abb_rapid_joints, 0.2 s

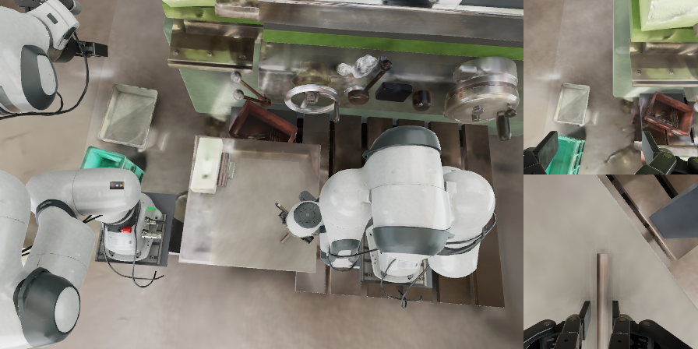R joints 91 24 -2 -164 -6 188 134, -3 -107 16, 1 0 -100, -63 -77 0, 27. L joints 7 -63 3 -162 -2 127 10, 352 480 463, 48 0 -88, 0 -100 0, 89. Camera -140 7 1242, 26 1 -97, 8 -100 1
T_ROB_R: MoveAbsJ [91.4,23.7,-2.2,-163.9,-6.3,188.0,134.3], vmax, fine, tool0;
T_ROB_R: g_MoveTo 27.0;
T_ROB_L: MoveAbsJ [7.3,-63.2,3.0,-162.2,-2.2,127.2,10.1], vmax, fine, tool0;
T_ROB_L: g_MoveTo 88.8;

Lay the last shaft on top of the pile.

T_ROB_R: MoveAbsJ [91.3,23.7,-2.1,-163.9,-6.4,187.9,134.9], vmax, fine, tool0;
T_ROB_R: g_MoveTo 26.8;
T_ROB_L: g_MoveTo 88.9;
